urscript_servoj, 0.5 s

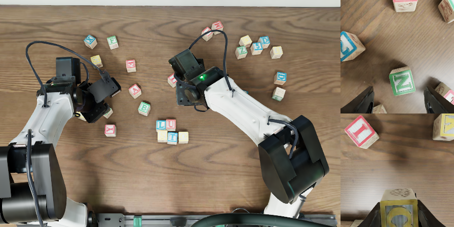R joints 33 111 79 -42 9 29, 374 -42 90, 33 2 -95, 6 -100 0, 30. L joints 4 96 57 -35 16 54, 346 229 76, 28 -25 -93, -77 -63 -7, 47. Camera 24 36 911, 33 -2 -94, 0 -100 2
servoj([0.5689, 1.9296, 1.3874, -0.7278, 0.1566, 0.4986]) # right
rq_move(177) # right
servoj([0.0696, 1.6761, 1.0023, -0.6146, 0.2815, 0.9369]) # left
rq_move(130) # left

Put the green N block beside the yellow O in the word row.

servoj([0.5781, 1.7823, 1.2265, -0.6546, 0.0230, 0.0218]) # right
rq_move(196) # right
servoj([0.0507, 1.6771, 0.9510, -0.5203, 0.2260, 0.6597]) # left
rq_move(128) # left
